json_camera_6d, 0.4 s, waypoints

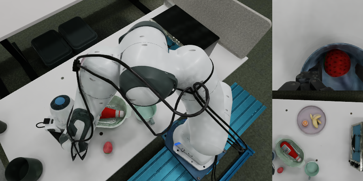R -320 282 952, -16 62 77, -76 -58 31, 52. Camera 1008, 0 -45 -89
{"arm": {"position": [-0.320, 0.282, 0.952], "rotation": [-0.636, 0.536, -0.556, -0.756, -0.578, 0.308], "gripper": 0.052}}

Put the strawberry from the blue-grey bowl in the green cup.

{"arm": {"position": [-0.323, 0.284, 0.957], "rotation": [-0.628, 0.540, -0.560, -0.761, -0.578, 0.296], "gripper": 0.000}}
